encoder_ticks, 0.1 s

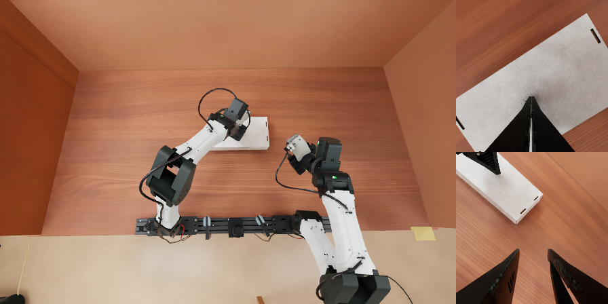R joints -4 54 38 -36 -15 -42, 267 -225 146, 61 21 -76, 59 -76 26, 44. L joints -35 115 84 -36 0 0, 391 -10 68, 33 -21 -92, -55 -83 -1, 0. Camera 39 25 878, 30 0 -95, -1 -100 0
2005,2668,2482,1644,1876,1567,44,1652,3362,3009,1642,2044,2050,0

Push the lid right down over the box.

2036,2716,2551,1554,1943,1700,43,1650,3367,3004,1642,2045,2047,0
